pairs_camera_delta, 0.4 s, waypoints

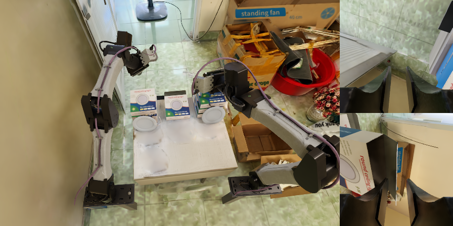R 207 -169 807, -28 -53 80, -7 -82 -57, 29. L -155 -213 978, 41 2 91, 36 92 -18, 23. Camera 896, -2 -51 -86

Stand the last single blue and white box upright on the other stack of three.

R: position x=+9 y=+33 z=-38 rotation rx=+3.0 ry=-0.7 rz=+0.1 grip=+1 | L: position x=+91 y=+30 z=-3 rotation rx=-2.1 ry=+5.4 rz=+10.8 grip=+1
